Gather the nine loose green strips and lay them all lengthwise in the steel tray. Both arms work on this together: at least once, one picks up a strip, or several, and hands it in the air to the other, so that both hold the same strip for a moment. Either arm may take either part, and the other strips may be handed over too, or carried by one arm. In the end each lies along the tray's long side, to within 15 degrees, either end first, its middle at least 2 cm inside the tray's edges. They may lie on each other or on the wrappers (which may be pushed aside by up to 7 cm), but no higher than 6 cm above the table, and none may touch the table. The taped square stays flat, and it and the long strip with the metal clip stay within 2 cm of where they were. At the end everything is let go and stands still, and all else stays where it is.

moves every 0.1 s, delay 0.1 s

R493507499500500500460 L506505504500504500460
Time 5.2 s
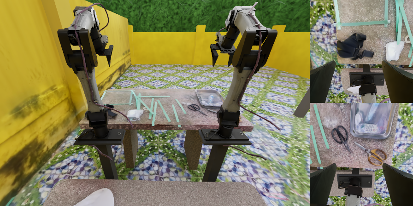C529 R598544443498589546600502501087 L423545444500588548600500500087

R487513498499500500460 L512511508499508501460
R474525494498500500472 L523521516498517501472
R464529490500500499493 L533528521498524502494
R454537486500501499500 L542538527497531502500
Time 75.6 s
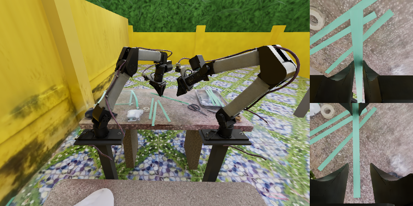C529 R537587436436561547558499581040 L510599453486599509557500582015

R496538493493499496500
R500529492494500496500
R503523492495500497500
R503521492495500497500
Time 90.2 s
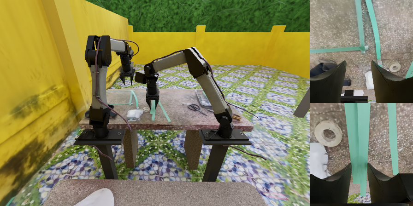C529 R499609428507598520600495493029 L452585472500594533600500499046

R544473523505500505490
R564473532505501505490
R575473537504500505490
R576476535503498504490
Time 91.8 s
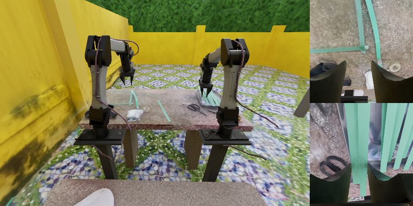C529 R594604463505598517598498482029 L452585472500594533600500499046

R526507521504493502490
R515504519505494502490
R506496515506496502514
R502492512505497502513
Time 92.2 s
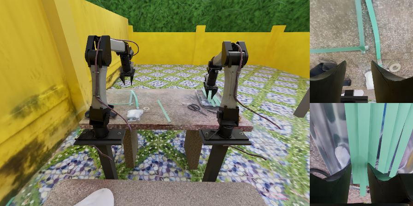C529 R604610466504599516599498486030 L452585472500594533600500499046

R500491511504498502512
R500491510504498501500
R500490510504499501500
R500489511505499501500
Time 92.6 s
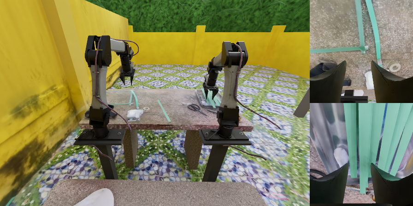C529 R604611466503599516599499488042 L452585472500594533600500499046

R500489510505499501500
R500492507503500501500
R500494505
R500495503
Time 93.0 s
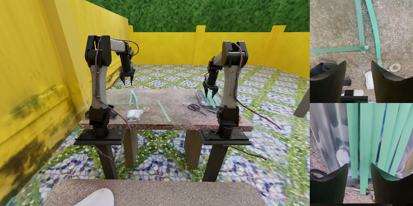C529 R604609469502598519599500489042 L452585472500594533600500499046

R500498500
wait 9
R498489505
R496480512
R474481502502497500500
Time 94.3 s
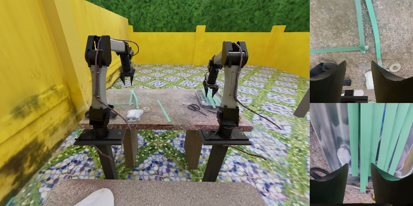C529 R604606469502598518599500488042 L452585472500594533600500499046

R453491486502495500500
R428501469499492500500
R418500466500491499500
R418500469501493499500
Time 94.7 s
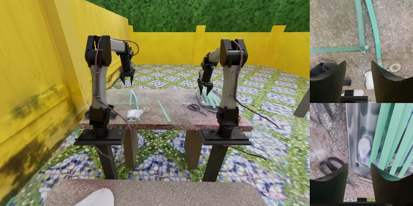C529 R588602465499598519600502496042 L452585472500594533600500499046

R421503470500495499500
R423504471500496498500
R424505471500496498500
R424505470501496498500
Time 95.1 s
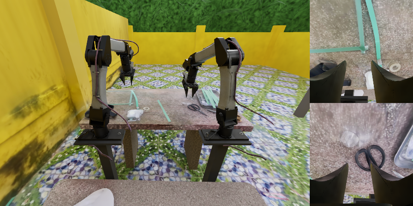C529 R559602457496598519600502509042 L452585472500594533600500499046

R425505472501496498500
R427506475501497497500
R428510479500498497500
R441519482500499496500
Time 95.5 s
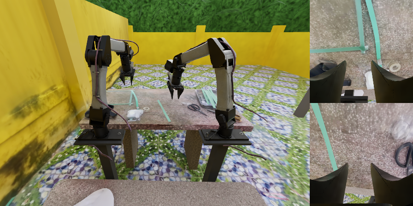C529 R532601447493598520598503520042 L452585472500594533600500499046

R451525486500500497500
R469526491500502496500
R479525496501503497500
R489518500502503497500
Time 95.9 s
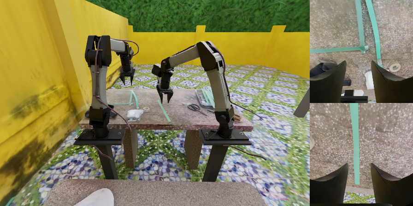C529 R517606442494598518598502522042 L452585472500594533600500499046

R494513501502502497500
R497510501502501497500
R498510501502500497500
R497510501501500497500
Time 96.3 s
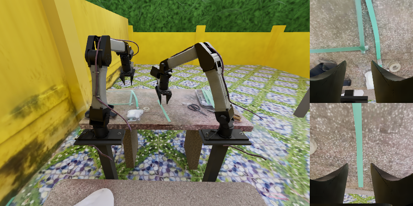C529 R516607442494598519598502520042 L452585472500594533600500499046

R498510500501499497500
R498508500
R500504500
R500502501
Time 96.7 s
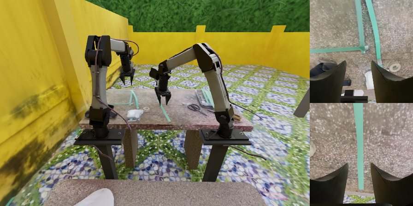C529 R515609442496598520598500520042 L452585472500594533600500499046

hold
hold
hold
hold
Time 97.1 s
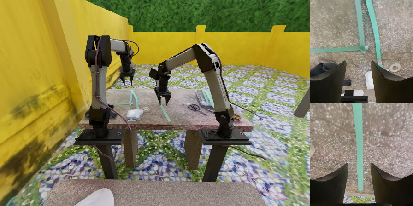C529 R515610442497598520598499520042 L452585472500594533600500499046

hold
R500504498
R500509497
R502513495
R506518492
R509520492497500497500
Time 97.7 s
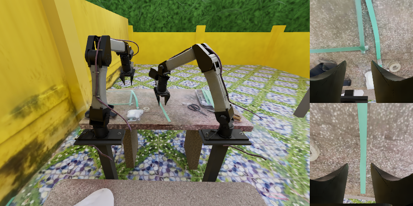C529 R513611443494597522598501521042 L452585472500594533600500499046

R508519492497500497500
R508518493497500497500
R508517493498500498500
R508516493498500498500
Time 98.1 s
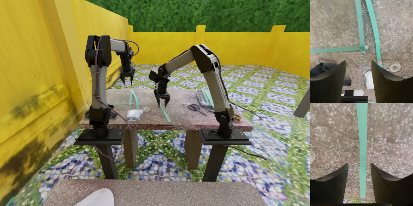C529 R513615443494597522598501521042 L452585472500594533600500499046

R508516493497500497500
R507512493497500497500
R507510493497500497500
R507507494
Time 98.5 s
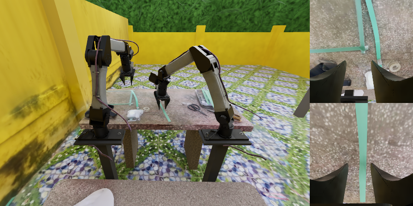C529 R514617443495597522598501521042 L452585472500594533600500499046

R507506494
R507506494
R507506494
R506505495
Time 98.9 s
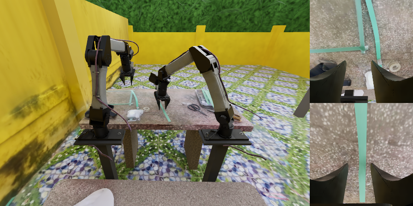C529 R514618442495598521598500521042 L452585472500594533600500499046

R504504496
R504504496
R504503496499500499460
R504504496499500499460
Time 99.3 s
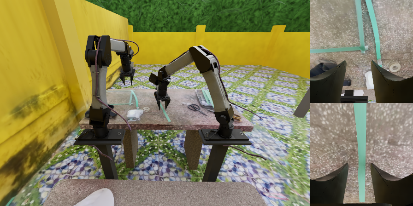C529 R514618442495598521598500521032 L452585472500594533600500499046

R504504496499500499478
R504504496499500499487
R504504496499500499487
R504504496499500499487
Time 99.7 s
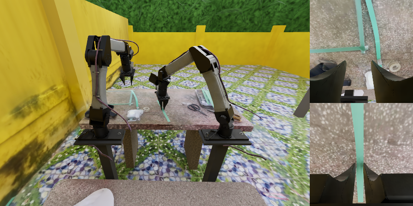C529 R514618442495598521598500521014 L452585472500594533600500499046

R504504496
R504504496
R502499497
R501495499500500499490
R501488499
R500482500502500500490
R496472504
R491463508503500503490
R486450512505500505490
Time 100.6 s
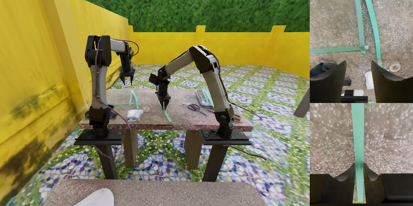C529 R517617440500598519598496521014 L452585472500594533600500499046

R484442513506500506490
R501453513506501506490
R517466514506502506490
R543475523504505505490
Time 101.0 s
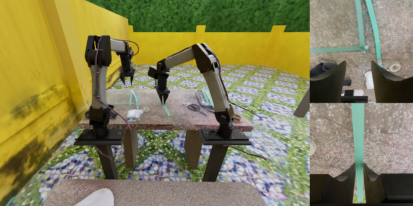C529 R515607442499598519598497521014 L452585472500594533600500499046

R563479534503507504490
R572482541503508503490
R572482539503506503490
R568483537503503504490
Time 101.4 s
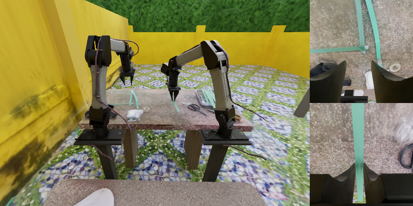C529 R536605452502598520600496508014 L452585472500594533600500499046

R568483537502503504490
R569484537503503504490
R568483538503503504490
R567483541503502504490
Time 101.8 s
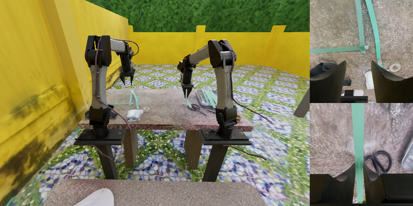C529 R561605463503598518600497497014 L452585472500594533600500499046

R566485544503502503490
R564493541502502503490
R562497537501501502490
R550502532502500502490
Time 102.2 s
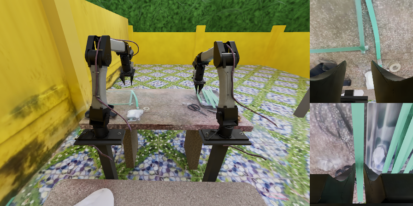C529 R585603475505598518599498488014 L452585472500594533600500499046

R540507528503499502490
R525509520503497503490
R515508517503497503490
R507501513504497503515
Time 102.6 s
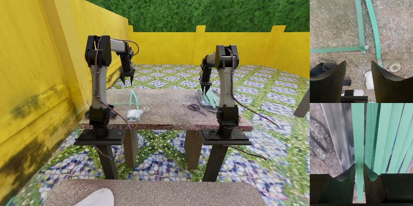C529 R598609481505599516599497486014 L452585472500594533600500499046

R504494512505497502515
R503491511505498502513
R502491509504498502500
R502491509504499502500
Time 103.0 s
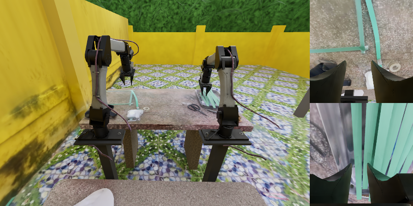C529 R599610482504599516599498488028 L452585472500594533600500499046

R502491509504499502500
R502492508503499502500
R501494506
R500497503
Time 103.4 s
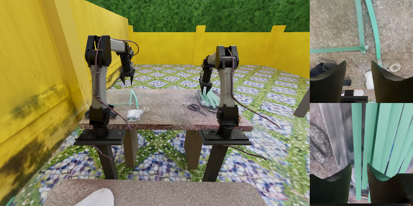C529 R600609484503598519599500488028 L452585472500594533600500499046

hold
hold
R500501498
hold
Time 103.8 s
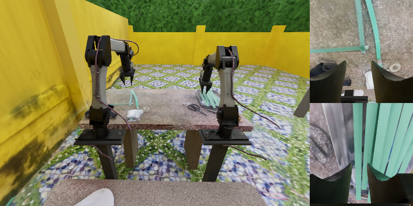C529 R600608484502598520599500489028 L452585472500594533600500499046

hold
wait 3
R501490500
R501478501
R501461503506500499500
